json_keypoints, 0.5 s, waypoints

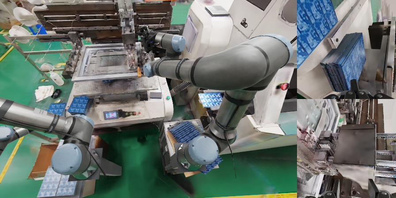R 675 -33 583, 72 65 -26, 19 18 97, 47. L 351 648 159, 74 -51 -44, 37 -25 90, 0. Camera -92 -32 998, 55 -6 -83, -7 -100 2
{"right": {"points": [589.3, -110.3, 614.3, 668.9, -38.6, 550.7, 681.7, -26.7, 615.9]}, "left": {"points": [262.7, 709.5, 212.1, 354.8, 645.6, 168.1, 347.5, 650.5, 150.2]}}

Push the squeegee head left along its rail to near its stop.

{"right": {"points": [588.8, -91.6, 613.5, 670.5, -17.5, 561.3, 678.8, -9.8, 604.0]}, "left": {"points": [263.0, 709.5, 212.4, 354.9, 645.5, 168.3, 347.6, 650.4, 150.4]}}
